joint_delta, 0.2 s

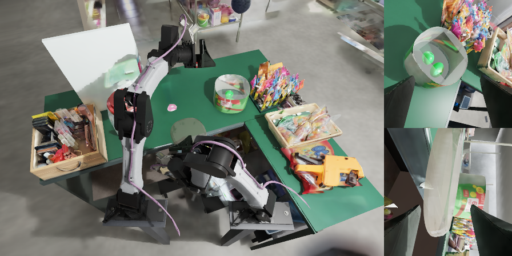R joints 68 131 38 72 58 -72, 288 46 16, 97 14 -20, 19 3 98, 65. L joints -13 125 117 -19 43 -15, 534 -23 252, 47 -82 -33, -62 -57 53, 86. Camera -169 15 834, 55 2 -84, 2 -100 -1

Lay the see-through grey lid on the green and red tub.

R500500500500500500499 L505526511495529505501
